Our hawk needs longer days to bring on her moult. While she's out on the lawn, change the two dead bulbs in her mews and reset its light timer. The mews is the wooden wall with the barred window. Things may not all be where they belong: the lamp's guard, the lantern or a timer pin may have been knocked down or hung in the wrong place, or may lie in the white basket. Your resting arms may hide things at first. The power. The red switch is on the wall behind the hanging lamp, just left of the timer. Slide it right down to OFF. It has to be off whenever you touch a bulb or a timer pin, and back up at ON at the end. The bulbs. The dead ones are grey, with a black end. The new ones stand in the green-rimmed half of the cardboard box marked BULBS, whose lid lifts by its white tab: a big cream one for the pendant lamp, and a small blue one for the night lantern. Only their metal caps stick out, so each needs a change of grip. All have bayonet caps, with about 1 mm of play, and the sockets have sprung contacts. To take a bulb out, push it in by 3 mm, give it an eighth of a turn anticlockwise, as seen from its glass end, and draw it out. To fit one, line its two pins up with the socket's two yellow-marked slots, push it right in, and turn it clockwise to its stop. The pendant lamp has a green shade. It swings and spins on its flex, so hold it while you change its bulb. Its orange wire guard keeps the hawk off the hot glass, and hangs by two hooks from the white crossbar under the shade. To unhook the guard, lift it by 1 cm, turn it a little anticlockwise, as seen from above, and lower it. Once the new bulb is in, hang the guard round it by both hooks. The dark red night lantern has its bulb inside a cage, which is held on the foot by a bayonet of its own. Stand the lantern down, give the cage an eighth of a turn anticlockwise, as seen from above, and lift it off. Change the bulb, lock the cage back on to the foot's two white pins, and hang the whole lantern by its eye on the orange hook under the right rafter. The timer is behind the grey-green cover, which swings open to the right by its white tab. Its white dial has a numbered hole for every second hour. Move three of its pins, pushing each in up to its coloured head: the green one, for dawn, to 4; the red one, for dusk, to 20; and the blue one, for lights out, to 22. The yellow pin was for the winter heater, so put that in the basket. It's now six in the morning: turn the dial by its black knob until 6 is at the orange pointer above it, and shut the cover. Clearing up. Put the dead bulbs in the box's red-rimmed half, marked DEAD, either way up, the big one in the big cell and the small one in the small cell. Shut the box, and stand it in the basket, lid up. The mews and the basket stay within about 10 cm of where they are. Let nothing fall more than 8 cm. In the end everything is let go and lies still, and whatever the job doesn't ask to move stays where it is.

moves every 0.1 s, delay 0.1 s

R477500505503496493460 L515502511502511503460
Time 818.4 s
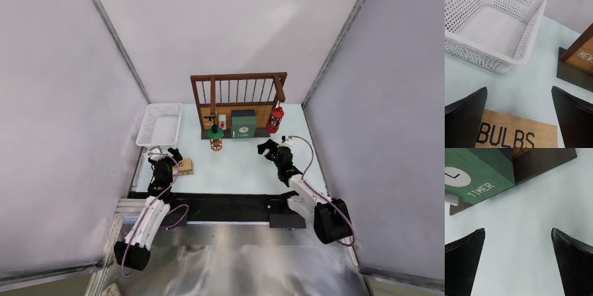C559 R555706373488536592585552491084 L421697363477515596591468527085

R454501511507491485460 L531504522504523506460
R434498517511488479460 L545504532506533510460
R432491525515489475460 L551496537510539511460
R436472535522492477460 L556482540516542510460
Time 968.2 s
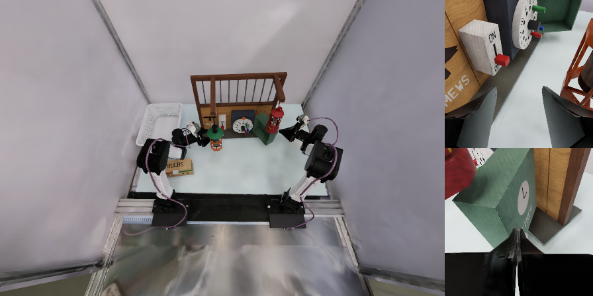C559 R577697397422503562562513577000 L478703396590499543543500410060

R503503507497500502500
R504504506497500502500
R504504506496500502500
R504504506496500502500
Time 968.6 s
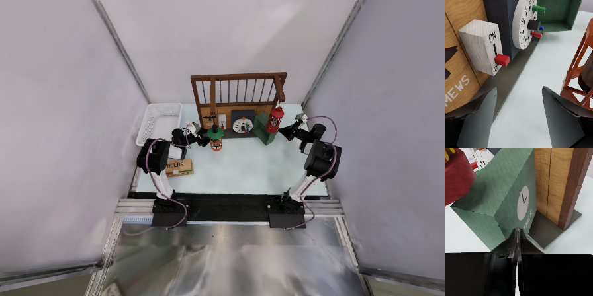C559 R577696398422502562562513578000 L478703396590499543543500410060

R503504504496500502500
R502506501496500502500
R501506499496500502500
R500503499
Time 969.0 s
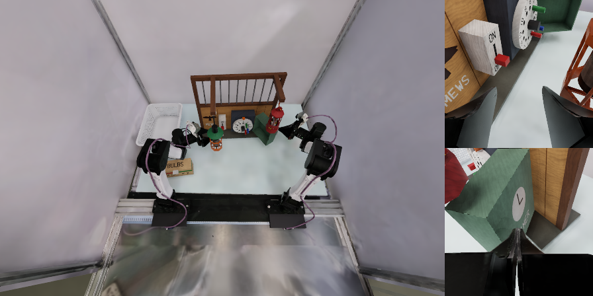C559 R577697400422503562562515577000 L478703396590499543543500410060

hold
hold
hold
hold
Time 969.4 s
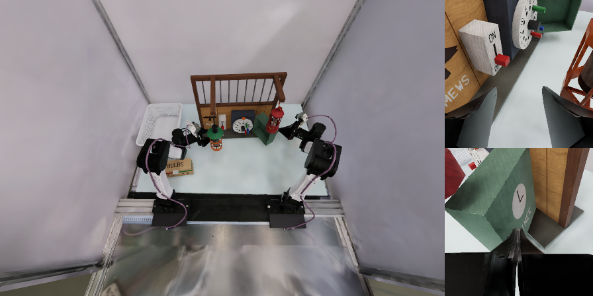C559 R577698400421503562561517577000 L478703396590499543543500410060

hold
R486499488502503499500
R473499475502506499500
R461500462504512498500
R453494456507516496500
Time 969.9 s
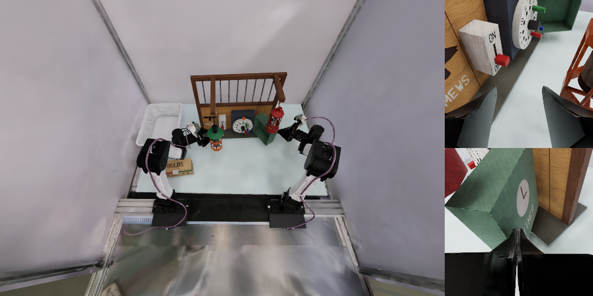C559 R574700396424504565564519574000 L478703396590499543543500410060

R453490463510520494500
R454491471510523494500
R454492482509526495500
R456496489508529495500
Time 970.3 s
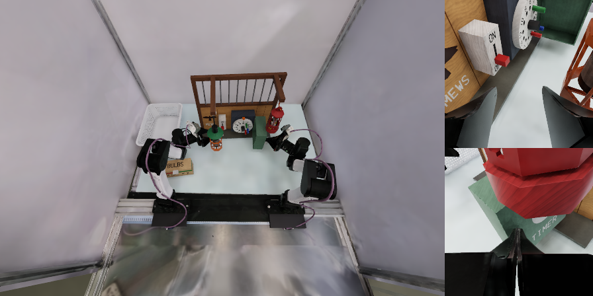C559 R554698382432504573573512567000 L478703396590499543543500410060

R458498499505531495500
R463500507502534494500
R469503518498536493500
R473502528496537492500
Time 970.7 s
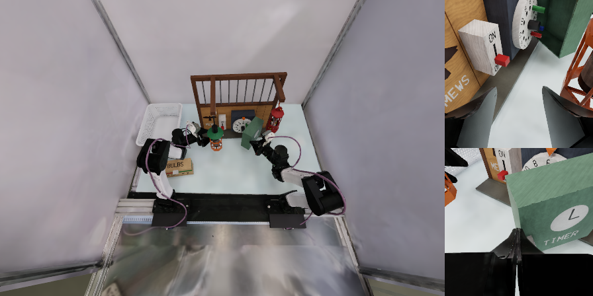C559 R532697378444505583583506556000 L478703396590499543543500410060

R476497541496533492500
R478496544496527494500
R487498540496520495500
R492500532496513497500
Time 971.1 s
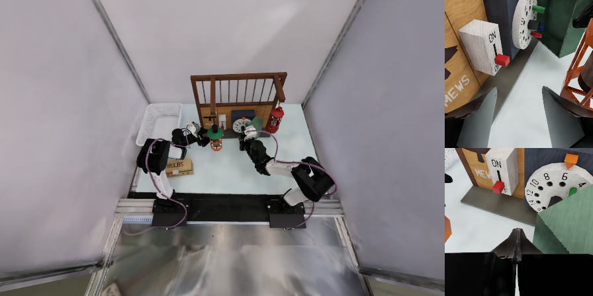C559 R518697388464513593593502536000 L478703396590499543543500410060

R495501524496508498500
R494500520497505499500
R493499519497503499500
R492499519498502500500
